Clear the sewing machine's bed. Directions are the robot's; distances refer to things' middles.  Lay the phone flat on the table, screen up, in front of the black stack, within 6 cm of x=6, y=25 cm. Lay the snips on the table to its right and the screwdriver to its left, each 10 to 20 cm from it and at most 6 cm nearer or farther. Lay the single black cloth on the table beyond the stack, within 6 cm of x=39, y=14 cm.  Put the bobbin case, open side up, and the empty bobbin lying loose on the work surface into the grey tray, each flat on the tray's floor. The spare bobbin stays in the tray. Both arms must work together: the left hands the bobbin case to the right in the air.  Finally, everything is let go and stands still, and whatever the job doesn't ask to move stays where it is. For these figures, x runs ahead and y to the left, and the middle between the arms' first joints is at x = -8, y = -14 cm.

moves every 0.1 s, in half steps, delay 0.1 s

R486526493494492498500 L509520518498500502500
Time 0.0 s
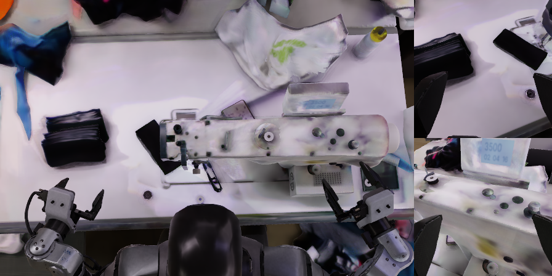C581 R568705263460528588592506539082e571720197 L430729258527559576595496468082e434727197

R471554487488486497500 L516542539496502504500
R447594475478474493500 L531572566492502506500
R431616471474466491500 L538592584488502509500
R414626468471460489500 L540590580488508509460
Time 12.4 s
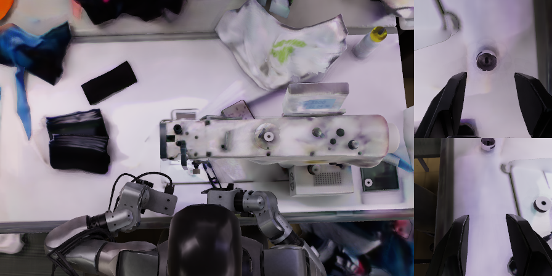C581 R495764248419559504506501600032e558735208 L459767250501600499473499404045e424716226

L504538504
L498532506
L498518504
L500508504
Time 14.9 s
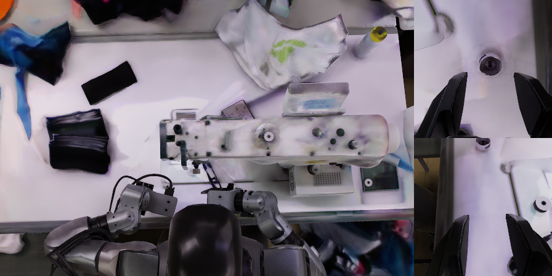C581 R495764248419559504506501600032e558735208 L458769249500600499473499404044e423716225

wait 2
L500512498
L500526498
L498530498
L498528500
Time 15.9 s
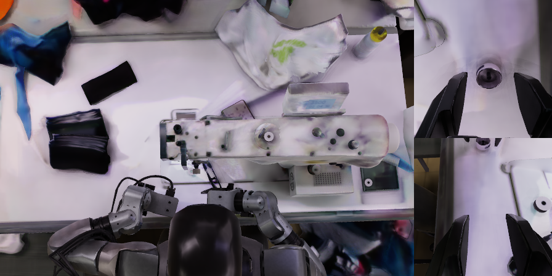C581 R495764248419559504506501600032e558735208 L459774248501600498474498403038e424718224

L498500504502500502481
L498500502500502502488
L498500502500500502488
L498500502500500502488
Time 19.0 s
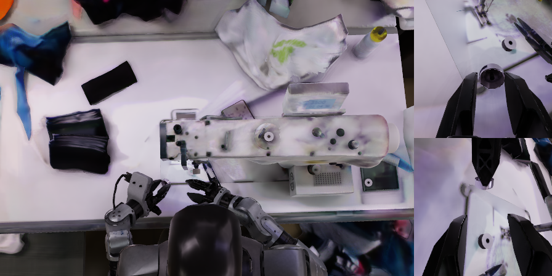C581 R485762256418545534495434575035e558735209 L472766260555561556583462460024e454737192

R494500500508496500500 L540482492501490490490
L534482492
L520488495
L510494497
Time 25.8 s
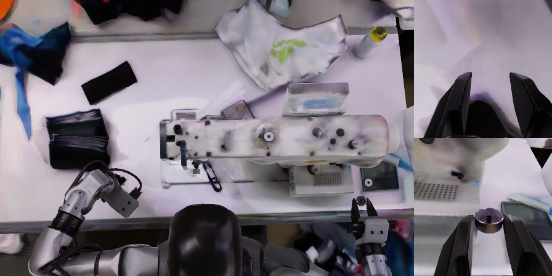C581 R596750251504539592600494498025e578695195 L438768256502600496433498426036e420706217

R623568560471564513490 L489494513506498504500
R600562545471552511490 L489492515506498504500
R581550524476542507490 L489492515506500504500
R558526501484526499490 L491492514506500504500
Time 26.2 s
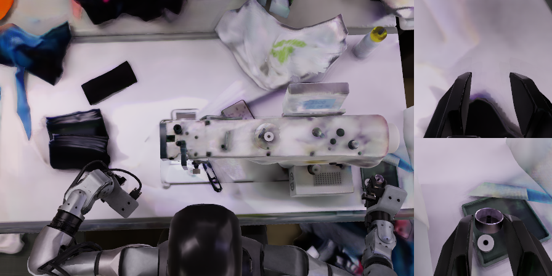C581 R612761263526552581595503468025e581701203 L438768256501600497432498426036e420705217

R540506492490514496490 L494496508
R529494487494506494490 L496498506
R524488493498504494490
R526484497500504492490
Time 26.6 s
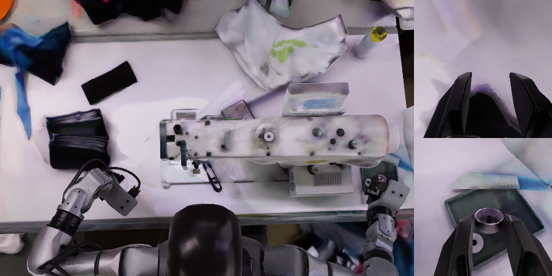C581 R615765263530558576592503461025e581703206 L437767257500600499432499426036e420705218

R526484499500504492490
R520486501502502494490
R512490501
R506494500
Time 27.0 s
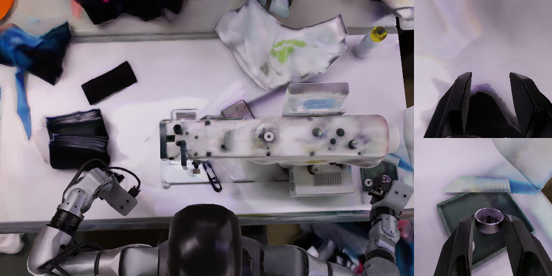C581 R618763263533557575591500459025e581702206 L437767257500600499433499426036e420705218

hold
hold
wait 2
R501510522506500496490
R502522544510500495490
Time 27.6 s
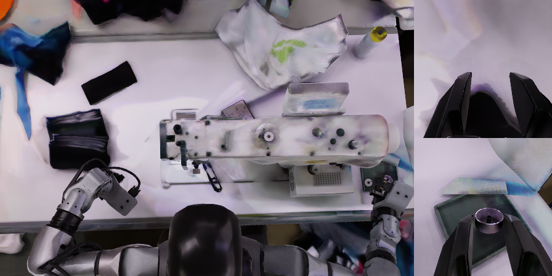C581 R618763264534555576591501459025e581705207 L437767257500600499433499426036e420705218

R502536544508500492490
R503544526502500494490
R503538512
R500536502
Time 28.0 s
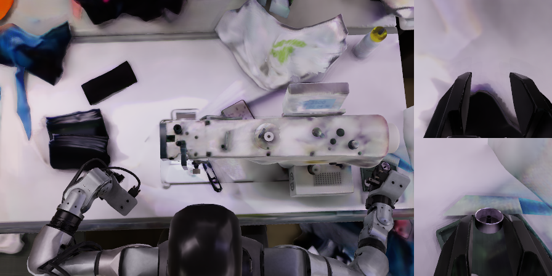C581 R619767272536548580591502458025e579712210 L437767257500600499433499426036e420705218

R500532498
R498532500
R496522500
R496512498
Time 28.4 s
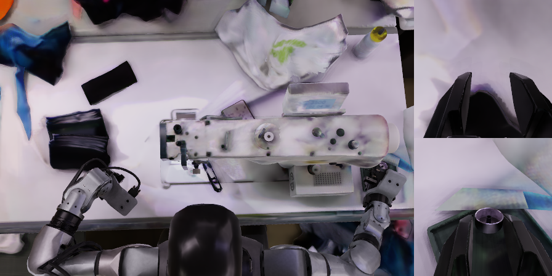C581 R619772272537548579591501458025e577717213 L437767257500600499433499426036e420705218

R494506498498498500514
R494506500498498500507
R492506500
R492506502
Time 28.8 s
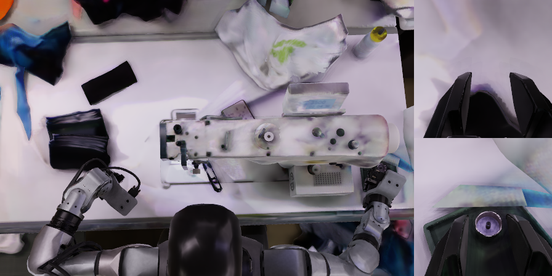C581 R619773272537549579591500458032e577718214 L437767257500600499433499426036e420705218

R494504502
hold
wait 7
L493516512500506498500
L485532523500514500500
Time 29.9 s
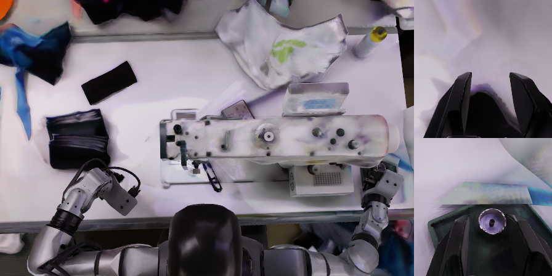C581 R618773272536549579591500459032e577718214 L437767259500600500432500426036e420706219

L475540527498518500500
L467544518494518502500
L465532518494514502500
L465522518494512504500
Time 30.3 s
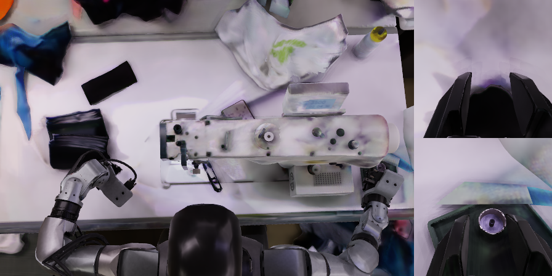C581 R618773272536549579591500459032e577718214 L434773265501600501426502432036e421711223

L473512517494502504500
L481508517496494502500
L485504517496488502500
L487502521498486502500
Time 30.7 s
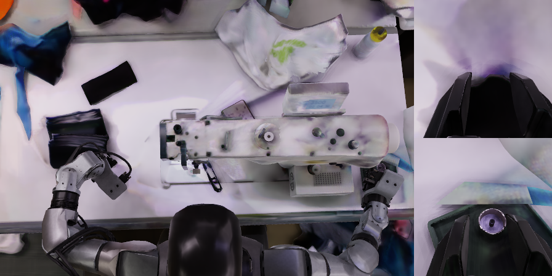C581 R618773272536549579591500459032e577718214 L430775269501600499426500432036e423714228

L489500521498486500500
L487500521498486500500
L487500523498486500500
L489500523500486500500
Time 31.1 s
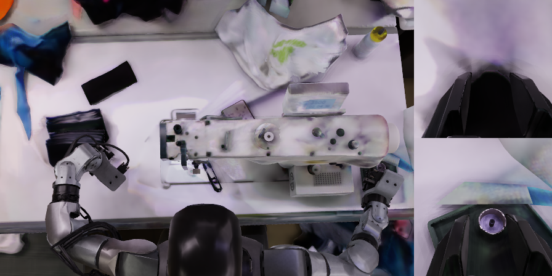C581 R618773272536549579591500459031e577718214 L428775274500600499432500426036e425715232

L493500512500490500500
L494498504
hold
hold
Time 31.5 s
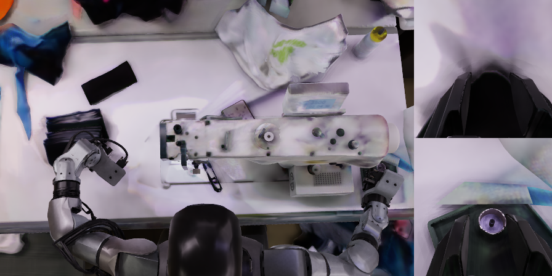C581 R618773272536549579591500459031e577718214 L428775275501600499435500424036e425716233

hold
hold
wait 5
R498474496502490496505 L515492485
R494450492504482492505 L528484469
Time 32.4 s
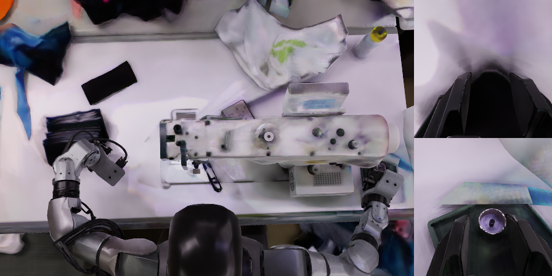C581 R618773272535549579591500459032e577717213 L427775275500600499435499424036e425716232

R479428481506474490500 L534476466500490494500
R463414478510472491500 L531470476501478490500
R436406463512468491500 L524458465499456484500
R418404452514468491500 L522450453499442480500
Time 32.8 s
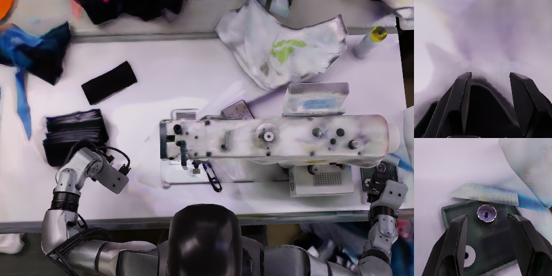C581 R614761263525548584597492476036e580705204 L430771266503600496446498416036e422710224

R398406455516466491500 L525442449499434476500e481418443
R384410466518462491500 L528438457501432474500e489424441
R366432489514468501500 L530436461503432474500
R355450507512472509500 L527432471509432474500
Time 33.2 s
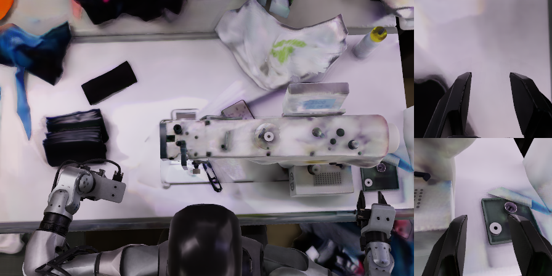C581 R599749253512544589599488492036e579691197 L432764254514599492480495402036e419701214

R347472522505478516500 L515440483509446482500
R347486524503482516500 L507452486504460490500
R347498524499482516500 L503474490502478496500
R345504520497482516500 L500490492500490498500e501482490
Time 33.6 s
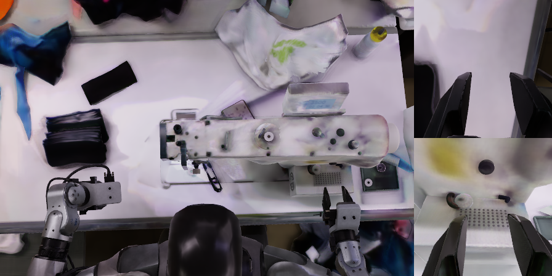C581 R573744257497541591600495505036e579686198 L435755251526597502511499401036e421702204

R347518510491478514500 L500498496e498478500
R348528502489474511500
R350548492484464501500
R351560484480454495500
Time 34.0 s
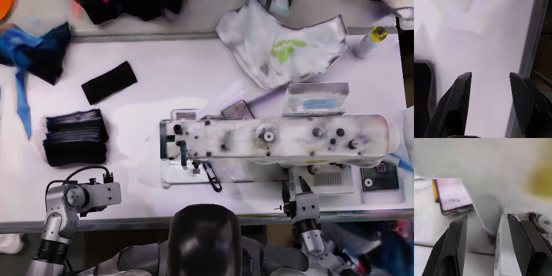C581 R548746262482540590598502519036e579695198 L435754250526596502513499401036e421700203

R355570479480448491500 L498502496
R357576473481446489500
R361576471481448489500 Le500486502
R365576469481448487500 Le498484504
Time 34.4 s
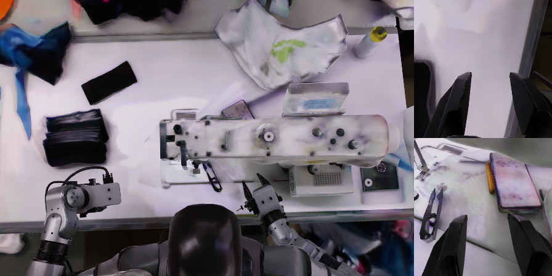C581 R523756262460547579589499546036e576713201 L435754250526597502514499401036e421699202

R393564469483458489500
R419552470484466491500 L500498504
R455528476490480496500
R475510483494490500500
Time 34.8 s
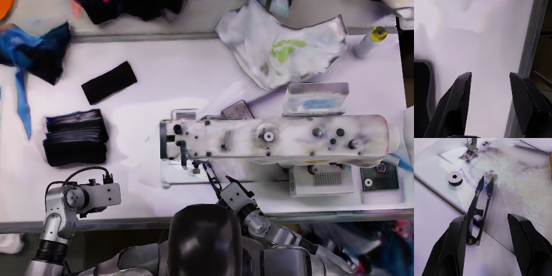C581 R507766260447556564577498564036e570726208 L435754250526597502514499401036e421698203

R489500487498494502500
R488494491
R488492493
R488492493
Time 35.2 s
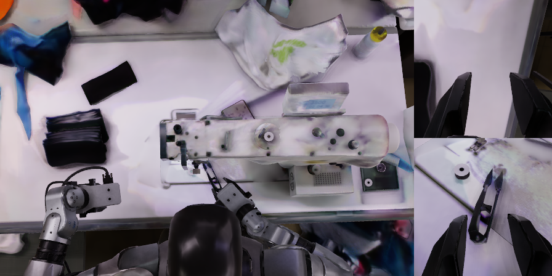C581 R506768259446558562575498567036e569727209 L435754250526596502513499401036e421698203

R490492496
R492494496
R494496498
hold
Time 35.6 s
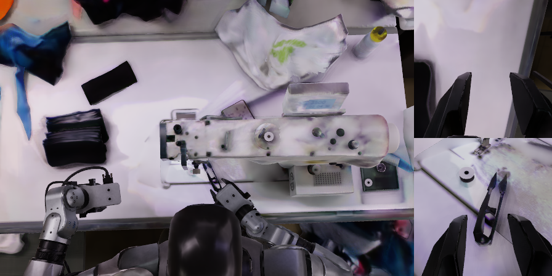C581 R505767258445557561574499567036e569727209 L435754250526596502513499401036e421698203

hold
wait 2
R500512500500510500500
R498526502500518500500
R502534502500518500500
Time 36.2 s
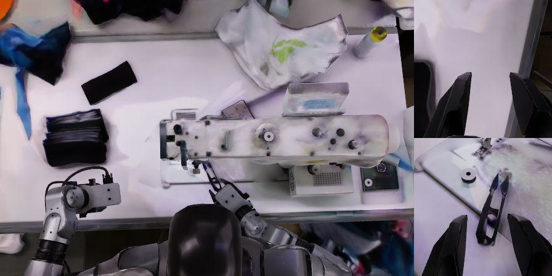C581 R504768258446556563576500566036e568728208 L435754250526596502513499401036e421698203

R504534502500512498500
R504528500500506498500
R502526500
R502516498
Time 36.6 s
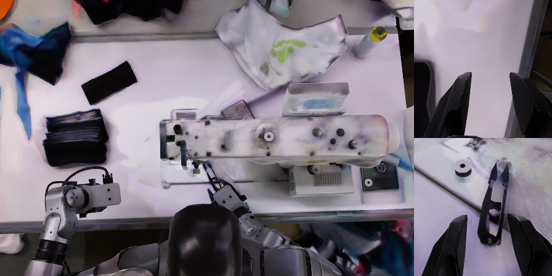C581 R504773259451556566580500560036e564731206 L435754250526596502513499401036e421698203

R502508498
R500504498500500500474
R500504498500500500474
R502504498500500498485
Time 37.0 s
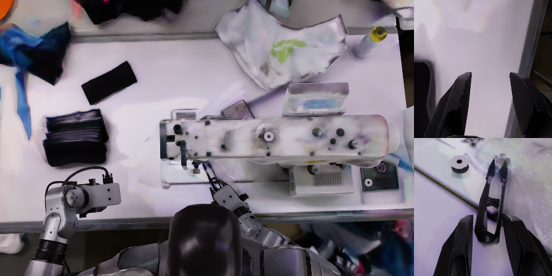C581 R504774259451556567580499559023e564731206 L435754250526596502513499401036e421698203

R502504498498500498488
R502504498498500498488
R502504498498500500489
R502504498
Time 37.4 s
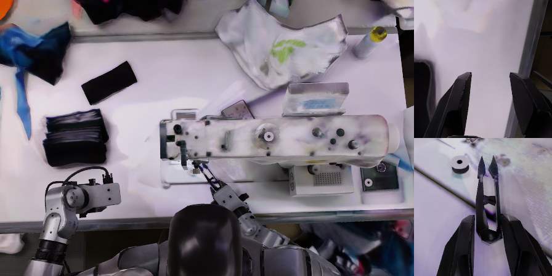C581 R504774259451556567580499560022e564731206 L435754250526596502513499401036e421698203

hold
hold
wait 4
R502488494496490498490
R503474490494478500490
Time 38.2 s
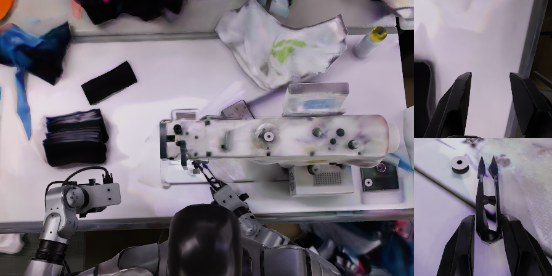C581 R504774259450556566579500561022e565730207 L435754250526596502513499401036e421698203

R491464488492472502490
R476456491494474506490
R435450483496468508490
R407450471494460506490
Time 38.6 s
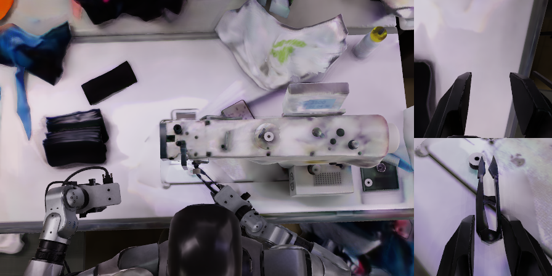C581 R503770255442561554569503572022e567729211 L435754250526596502513499401036e421698203

R374468466498456506490
R361490467504456504490
R407502481506472502490e437530549 Le500500500
R409510483508474498490
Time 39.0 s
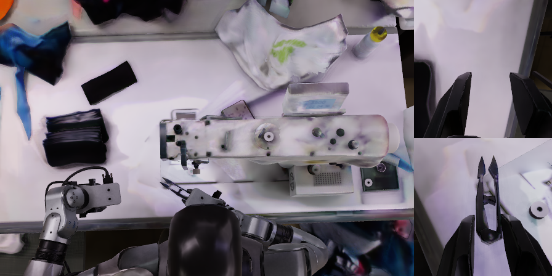C581 R479766250427559535547506588022e555737222 L435754250526596502513499401036e421698203

R389508484510470501490
R363502485510466506490
R386516488510468501490
R424520494508480502490
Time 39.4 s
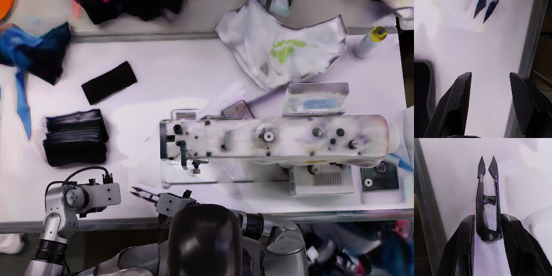C581 R461769247422559523530502595022e542739230 L435754250526596502513499401036e421698203

R454526500506488502490
R478522503506496504490
R482512507506498506490
R488504505506500504514
